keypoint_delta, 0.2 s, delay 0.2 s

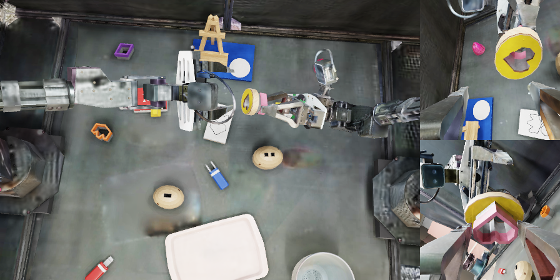R 118 818 288, -96 -26 7, -19 83 52, 47. L 49 799 318, 84 49 22, 0 42 -91, 65. Camera 1015, 1 97 25, 100 -1 0

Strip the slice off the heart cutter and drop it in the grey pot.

R500500500492537523509463477 L485508512516467463532453465
